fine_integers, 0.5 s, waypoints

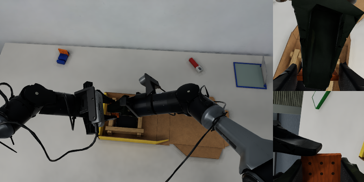R 272 45 194, 3 87 -48, 19 -48 -86, 37. L 266 59 202, 22 -73 -65, -97 -20 -11, 43. Camera 14 -31 821, 45 3 -89, 6 -100 0
27162,4541,19402,-20718,-1850,-1470,3711,26576,5894,20231,18959,-16281,9758,4339

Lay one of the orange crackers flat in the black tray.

27112,4514,19324,-20731,-1846,-1452,3348,26194,7301,21414,18957,-16276,9751,5186
